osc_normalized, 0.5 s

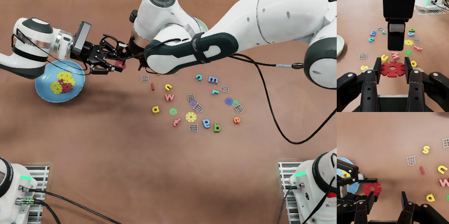R 382 109 186, 7 31 -95, -20 -93 -32, 55. L 394 151 168, -20 -92 -35, -98 20 2, 38. Camera -214 -5 1083, 42 -1 -91, -2 -100 0

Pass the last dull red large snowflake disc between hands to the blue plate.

[-0.198, -0.365, -0.117, -0.131, 0.016, 0.098, -0.24, 0.058, 0.384, -0.156, 0.107, -0.031, 0.001, 1.00]
